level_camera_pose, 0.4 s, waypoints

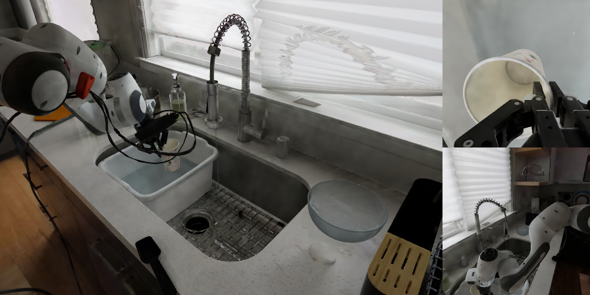R -248 599 940, 23 95 19, -77 30 -56, 8. Camera 549, -1 52 85, 100 2 0
R438650485523595519423530444008

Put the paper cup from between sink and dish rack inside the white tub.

R437661491523596517423528443008
